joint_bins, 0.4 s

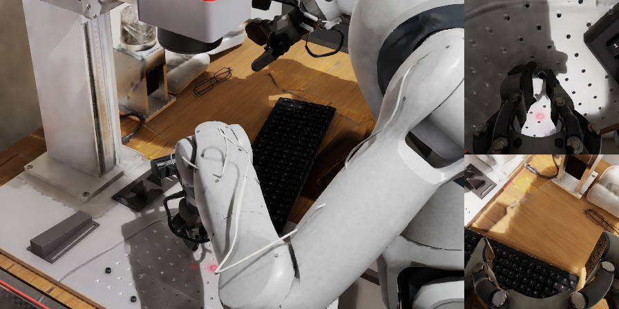R joints -109 -78 124 -134 -51 -29 61, 354 -340 189, 79 23 -57, 29 -96 2, 121. L joints 43 -60 -19 -101 43 13 -67, 360 43 32, 21 -25 -94, -76 -64 0, 11. Camera 80 934 921, 19 -77 -61, -97 -24 0

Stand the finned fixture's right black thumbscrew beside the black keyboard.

128 128 128 128 128 128 128 255 126 128 126 124 127 130 123 0
